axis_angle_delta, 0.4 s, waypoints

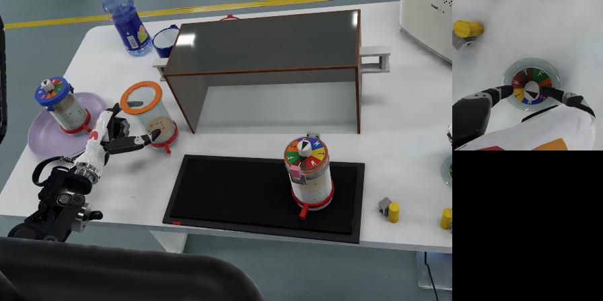R 441 -349 33, -2 0 -100, 90 45 -1, 35, tips -8 104 205, -9 161 209, -16 119 145, -37 124 145, -55 128 144. L 499 241 78, 57 -79 -23, 81 58 0, 88, tips -16 92 184, -16 204 187, 1 134 131, 21 141 129, 39 150 128. Camera -16 -215 715, 54 32 -77, 21 -95 -25

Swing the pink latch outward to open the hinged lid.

right position: -2.6 7.2 6.2; rotation: -0.04 -0.13 0.99 16.3; gripper: 4.2; thumb: 0.0 0.1 0.0; index: 0.0 -0.1 0.0; middle: 0.0 0.0 0.0
left position: -6.3 0.8 0.9; rotation: 0.58 0.78 0.25 0.8; gripper: 9.5; thumb: 0.0 0.0 0.0; index: 0.0 0.0 0.0
